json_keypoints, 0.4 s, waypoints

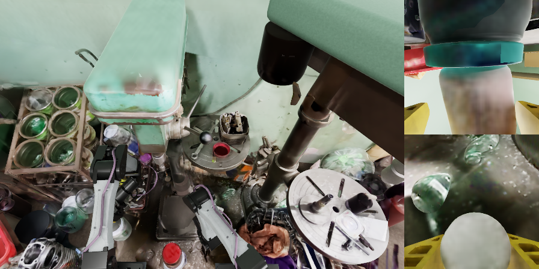R 288 -150 54, 70 -30 -65, -37 -93 4, 46. L 229 355 279, -66 66 -35, -71 -70 2, 78. Camera -58 -57 1175, 63 -1 -77, 1 -100 2
{"right": {"points": [204.7, -113.3, 132.4, 300.5, -118.9, 53.1, 275.9, -180.6, 55.5]}, "left": {"points": [308.2, 274.8, 320.4, 194.1, 320.4, 279.4, 263.7, 388.7, 277.6]}}

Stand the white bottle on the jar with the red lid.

{"right": {"points": [191.9, -110.2, 247.2, 261.0, -106.5, 148.6, 251.0, -124.5, 143.2]}, "left": {"points": [358.7, 223.7, 371.3, 241.3, 230.4, 314.5, 297.4, 316.1, 302.2]}}
